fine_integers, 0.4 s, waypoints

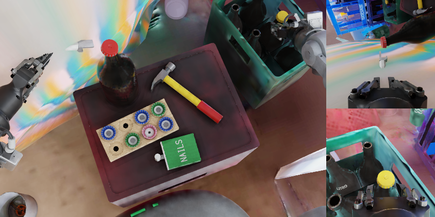R 566 -573 252, 65 -13 -75, -18 -98 1, 50. L 508 57 679, 65 -69 -33, 3 46 -89, 16. Camera 136 -25 1389, 25 -10 -96, -36 -93 0
56606,-57307,25189,28606,-2583,10837,5024,50807,5750,67860,-4439,21198,-13060,1564

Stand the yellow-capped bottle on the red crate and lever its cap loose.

57039,-57204,25183,28606,-2588,10947,4894,50836,5761,67846,-4446,21196,-13065,0
